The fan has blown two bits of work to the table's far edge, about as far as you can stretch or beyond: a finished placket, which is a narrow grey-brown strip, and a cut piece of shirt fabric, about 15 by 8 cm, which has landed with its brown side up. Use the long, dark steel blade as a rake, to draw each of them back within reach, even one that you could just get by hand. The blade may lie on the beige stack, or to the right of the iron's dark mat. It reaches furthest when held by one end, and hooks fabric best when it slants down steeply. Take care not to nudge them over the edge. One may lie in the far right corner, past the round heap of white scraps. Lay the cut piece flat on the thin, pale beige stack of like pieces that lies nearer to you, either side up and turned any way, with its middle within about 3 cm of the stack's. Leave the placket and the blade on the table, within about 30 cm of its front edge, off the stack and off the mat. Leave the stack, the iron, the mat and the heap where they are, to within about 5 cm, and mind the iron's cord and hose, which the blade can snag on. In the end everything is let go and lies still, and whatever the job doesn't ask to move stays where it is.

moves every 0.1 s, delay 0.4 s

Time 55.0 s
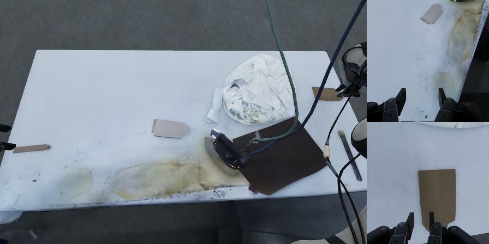C562 R690704401501600507508493599027e630611294 L399646311542588522548499412054e405558183

R505506502
R503501502
R501497502
R500495501
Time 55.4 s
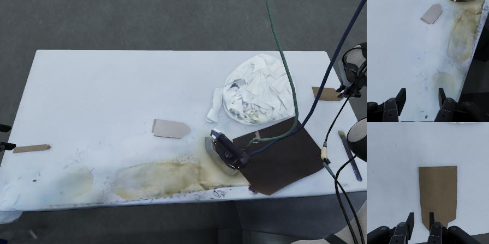C562 R692706400502600506507494600027e631615294 L399646311542588522548499412054e405558183

R499496500
R499498499
R499500498
R499500498
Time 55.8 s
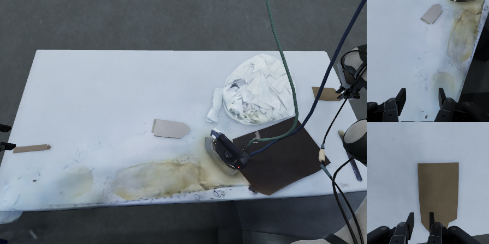C562 R693708401503600506506494600027e631618295 L399646311542588522548499412054e405558183

R499500498
R499500498
R499500498
R499500498
R499500498
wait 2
R500498499
R500498500
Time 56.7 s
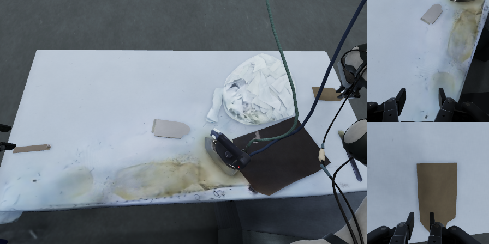C562 R693708401503600506506494600027e631618295 L399646311542588522548499412054e405558183

hold
hold
hold
hold
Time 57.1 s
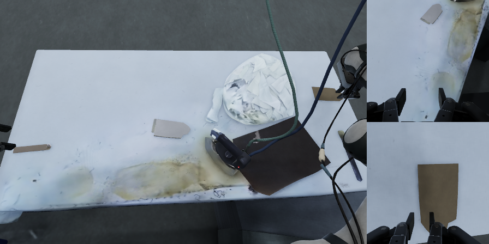C562 R693707401503600506506494600027e631618295 L399646311542588522548499412054e405558183

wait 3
R500503501
R499506501
R498507501
R498509502
R497510502
R497510503
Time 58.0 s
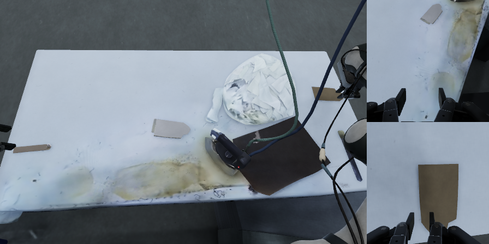C562 R692707401502600505506495600027e631617295 L399646311542588522548499412054e405558183

R497511503500499499500
R497511504
R497510505
R497512505
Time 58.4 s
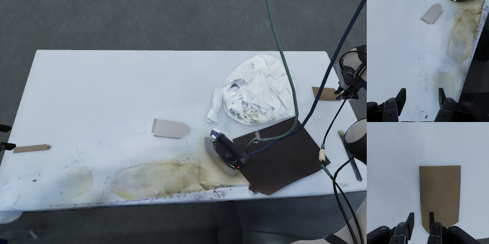C562 R692710400502600505505495600027e631617295 L399646311542588522548499412054e405558183

R497513505
R498514505
R499514505
R499514505
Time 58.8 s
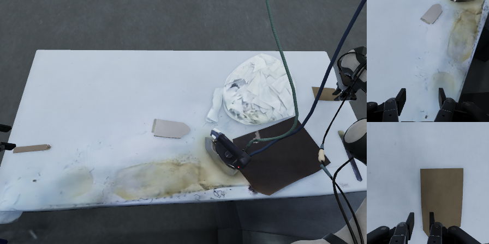C562 R690711400502600504505496600027e630617295 L399646311542588522548499412054e405558183

R500514506
R500514506
R501514506
R502514506
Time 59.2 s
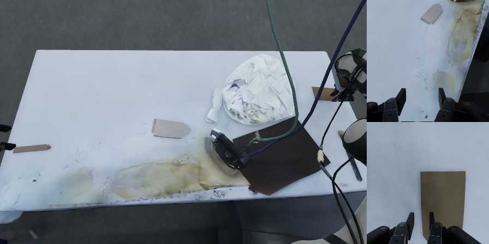C562 R689714400501600504505496600027e630618295 L399646311542588522548499412054e405558183

R503514506
R503513506
R503513507
R503513507
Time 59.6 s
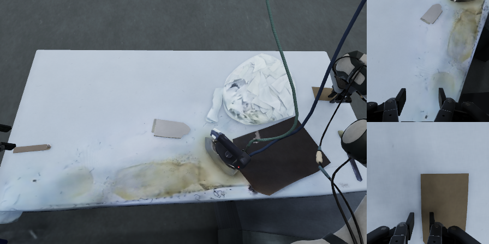C562 R689716400501600504504496600027e630619295 L399646311542588522548499412054e405558183

R503512507
R503512507
R503512507
R503512507
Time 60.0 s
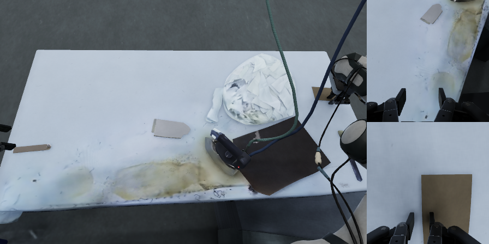C562 R689718400501600504504496600027e630620295 L399646311542588522548499412054e405558183

R500500500500500500500
R500500500
hold
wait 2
R500501500
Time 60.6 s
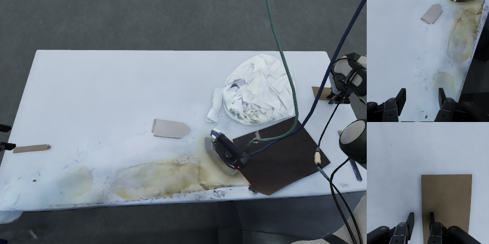C562 R689718400502600504504496600028e630620295 L399646311542588522548499412054e405558183

R500502500
R500502500500500500472
R500502500500500500472
R500502500500500500475
R500503499500500500485
R499503499500500500491
R500503499500500500491
R500503499500500500491
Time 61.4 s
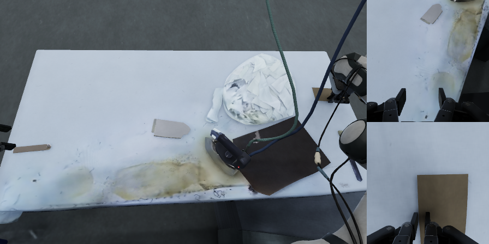C562 R689718400502600504504495600009e630620295 L399646311542588522548499412054e405558183

R500503499
R500503499
R500503499
R500502499
R500495497
R499488496
R499474491
R499460487499500501491
R499442480498500504491
R498428474497500506491
R495425470496499508491
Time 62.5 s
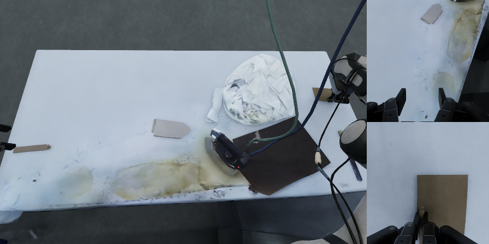C562 R689718400502600505504495600009e630617295 L399646311542588522548499412054e405558183

R491428470497498510491
R488440475498498510491
R487452480498498509491
R487468487499498507491
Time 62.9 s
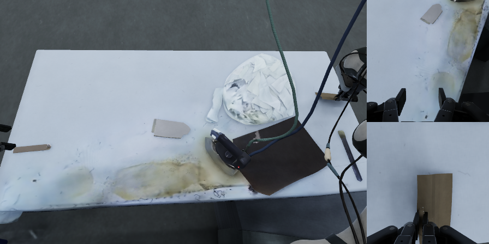C562 R691704394500600502505498600009e631608292 L399646311542588522548499412054e405558183

R488480493500498505491
R488487498501499504491
R489489499501499504491
R491487501502499504491
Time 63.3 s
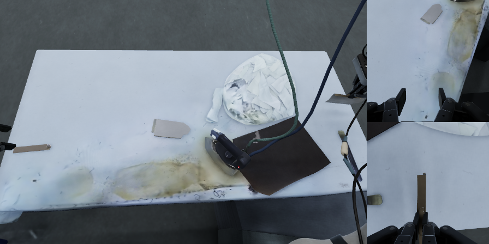C562 R691691388495600499505501600009e632599288 L399646311542588522548499412054e405558183

R492485502502499503491
R494486501502499503491
R496489499
R497495498
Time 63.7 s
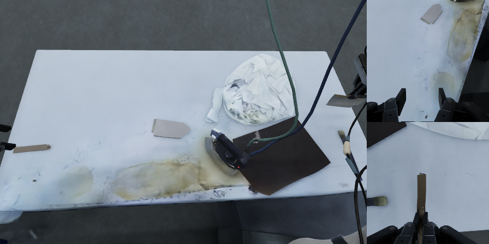C562 R690691387493600498505502600009e632597287 L399646311542588522548499412054e405558183

hold
R500503499
R500504500
R501502501
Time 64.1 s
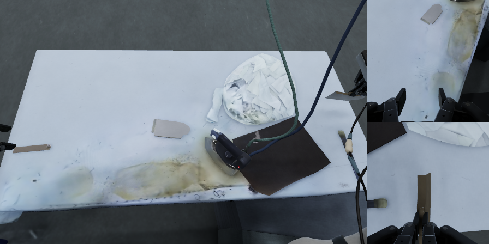C562 R688687388491600500504500600009e632595287 L399646311542588522548499412054e405558183

R502501502
R502500503
R502500503
R502500503
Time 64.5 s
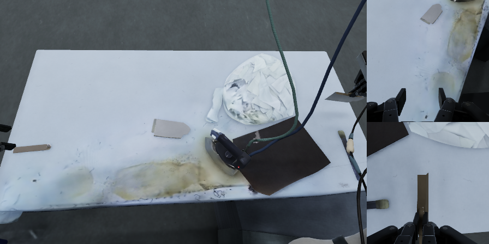C562 R688687387490600500504501600009e632595286 L399646311542588522548499412054e405558183

R502500503
R502500503
R502500502
R502501502
